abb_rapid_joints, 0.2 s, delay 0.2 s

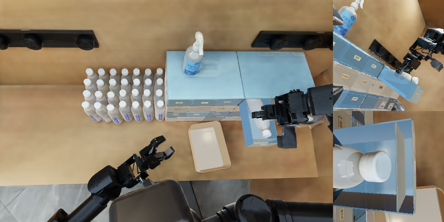R joints 113 -69 -115 -107 30 -72 52, 264 -516 312, 19 -6 -98, 28 96 -1, 53. L joints -7 36 -56 -123 -35 -10 0, 274 -121 282, 32 -93 18, -43 -31 -85, 88. Camera 158 -38 1029, 31 -14 -94, -30 -95 4
T_ROB_R: MoveAbsJ [112.7,-69.3,-115.3,-107.2,30.0,-71.9,52.2], vmax, fine, tool0;
T_ROB_R: g_MoveTo 52.5;
T_ROB_L: MoveAbsJ [-6.7,35.9,-56.4,-122.6,-35.2,-10.2,0.3], vmax, fine, tool0;
T_ROB_L: g_MoveTo 87.8;

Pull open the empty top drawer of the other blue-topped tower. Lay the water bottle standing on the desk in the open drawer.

T_ROB_R: MoveAbsJ [102.6,-62.0,-104.8,-119.2,46.0,-61.4,39.7], vmax, fine, tool0;
T_ROB_R: g_MoveTo 40.0;
T_ROB_L: g_MoveTo 88.5;
